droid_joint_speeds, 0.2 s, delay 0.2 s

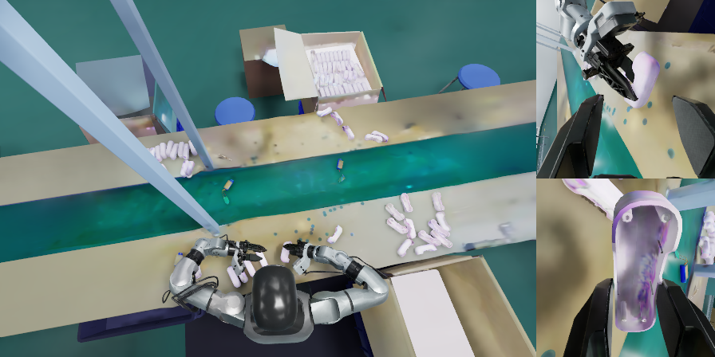R joints -30 -77 40 -30 -16 -20 24, 204 -53 102, 22 78 -59, 47 44 76, 27. L joints -80 84 -91 -3 -7 -68 -13, 177 50 170, -16 -94 -31, -43 35 -83, 51. Camera 76 15 1117, 40 0 -92, -4 -100 -2

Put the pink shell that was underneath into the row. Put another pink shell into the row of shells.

[0.06, 0.48, 0.07, 0.48, -0.17, -0.47, -0.56, 0.80, 0.00, 0.00, 0.00, 0.00, 0.00, 0.00, 0.00, 0.38]
